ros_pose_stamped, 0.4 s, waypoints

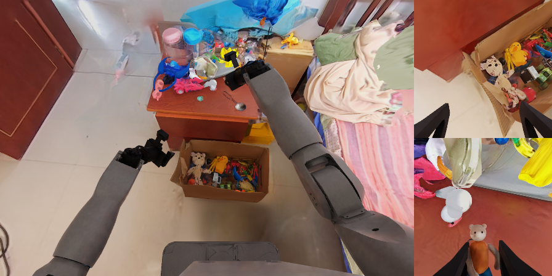R 804 -39 575, 55 36 -76, 56 -83 1, 29. L 540 236 429, 51 -43 -74, -64 -77 0, 71. Base. Camera 161 60 1244, 47 0 -88, 0 -100 0
right_pose: {position: {x: 0.8044, y: -0.0389, z: 0.5754}, orientation: {x: -0.896, y: -0.276, z: -0.334, w: 0.096}}
right_gripper: {position: 0.0295}
left_pose: {position: {x: 0.5396, y: 0.2365, z: 0.4289}, orientation: {x: 0.878, y: -0.319, z: 0.337, w: 0.121}}
left_gripper: {position: 0.0710}
base: {forward: 0.0000, left: 0.0000, turn_left: 0.000}

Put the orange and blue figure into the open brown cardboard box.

right_pose: {position: {x: 0.6456, y: -0.0408, z: 0.5708}, orientation: {x: -0.884, y: -0.274, z: -0.362, w: 0.107}}
right_gripper: {position: 0.0000}
left_pose: {position: {x: 0.5396, y: 0.2363, z: 0.4289}, orientation: {x: 0.878, y: -0.319, z: 0.336, w: 0.121}}
left_gripper: {position: 0.0715}
base: {forward: -0.0001, left: 0.0001, turn_left: 0.000}
